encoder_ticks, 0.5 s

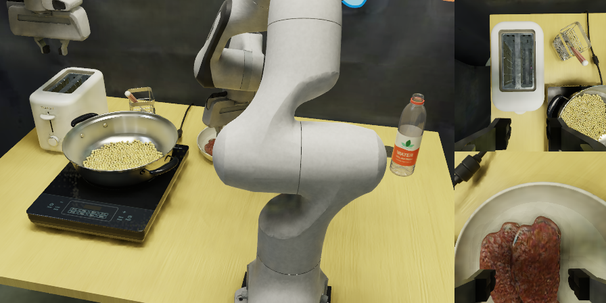R joints 8 33 12 -119 3 146 12, 522 -163 50, -13 11 -99, 75 -64 -17, 71. L joints -5 -16 -8 -144 -3 127 35, 424 278 293, 0 0 -100, -2 -100 0, 35. Camera -612 -403 745, 82 18 -55, 22 -98 0
2140,2422,2190,692,2080,3713,2179,71,1990,1861,1962,415,2017,3496,2449,35

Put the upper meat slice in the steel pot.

2149,2457,2181,705,2071,3737,2185,72,1990,1861,1962,415,2017,3496,2449,36
